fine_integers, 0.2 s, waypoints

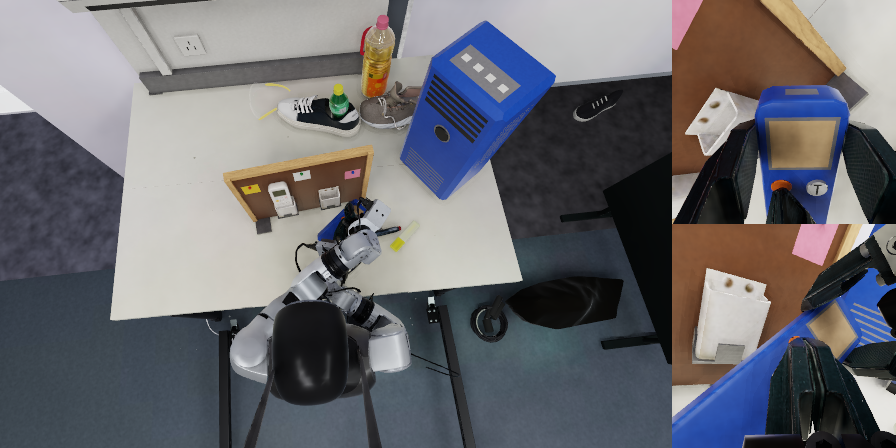R 320 -75 117, 95 -27 13, -30 -89 34, 0. L 350 -109 122, 80 3 -60, -41 -70 -58, 46. Camera 28 -39 1004, 31 -2 -95, -7 -100 -1
31976,-7491,11730,18166,614,19652,0,34993,-10887,12207,-23318,9555,-11392,4606

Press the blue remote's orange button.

31841,-7648,11931,18169,672,19593,0,34953,-10901,12213,-23299,9602,-11375,0
